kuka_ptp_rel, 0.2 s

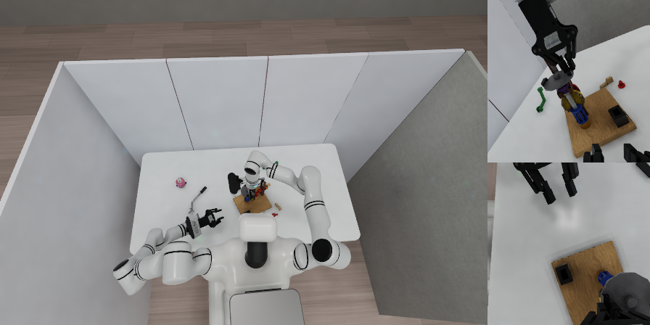R joints 86 100 -132 -62 79 88 -32, 342 -21 170, 0 0 -100, 99 13 0, 8. L joints 2 -82 -46 -77 -154 41 -19, 268 135 108, 46 -78 -43, -85 -25 -46, 32. Camera -120 43 1356, 48 -3 -88, -4 -100 1

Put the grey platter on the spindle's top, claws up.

R: PTP_REL {A1 -0.02, A2 0.04, A3 -0.05, A4 0.13, A5 -0.01, A6 -0.10, A7 -0.11}
R: GRIP(0.0)
L: GRIP(31.5)
